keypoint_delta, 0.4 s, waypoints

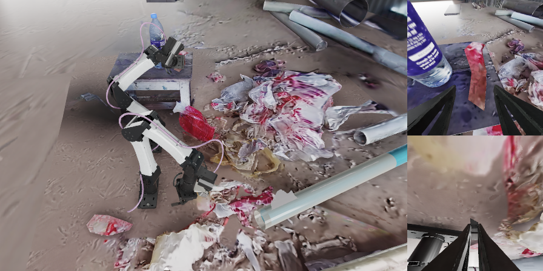R -95 1006 700, -24 97 -7, 30 0 -95, 11. L -148 689 1339, 13 49 86, 99 0 -15, 62. Camera 1075, 0 67 74, 100 1 0

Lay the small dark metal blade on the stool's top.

R571448558525500536509505546 L532530461587473437608474513
